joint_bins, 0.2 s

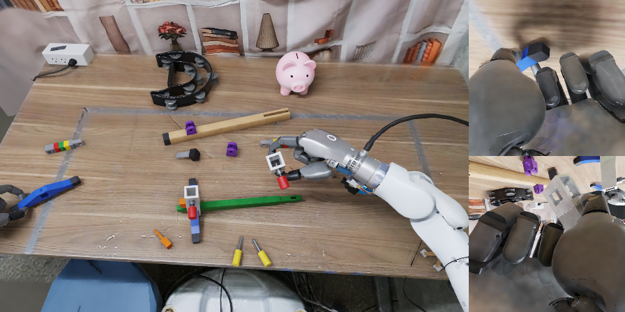R joints -49 -40 -14 -83 -16 49 21, 484 -87 160, -4 75 -66, -87 -35 -35, 31, tips -38 -145 234, -37 -186 234, -9 -140 134, 11 -142 126, 27 -153 114. L joints 90 52 -21 -78 13 -17 -5, 428 552 21, 29 -41 -87, 81 59 -1, 18, tips -37 155 225, -38 181 226, -13 148 138, 9 151 137, 24 157 119. Camera 111 -3 786, 53 2 -85, 3 -100 0

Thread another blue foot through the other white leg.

128 128 128 128 128 128 128 0 128 128 128 128 128 128 128 128 128 128 128 128 128 128 128 140 130 114 113 123 136 121 0 128 128 128 128 128 128 128 128 128 128 128 128 128 128 128
